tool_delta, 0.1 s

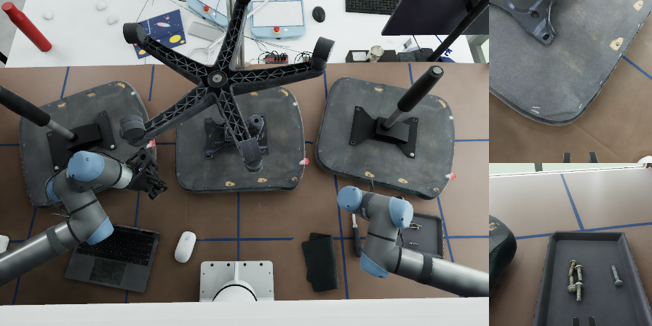R 537 1060 139, 73 67 -12, -17 0 -99, 11. L -291 974 245, 40 92 5, 57 -21 -80, 21. Camera 1131, 0 95 32, 100 0 0

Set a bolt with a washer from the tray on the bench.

R502500510500500500499 L500500500500500500499
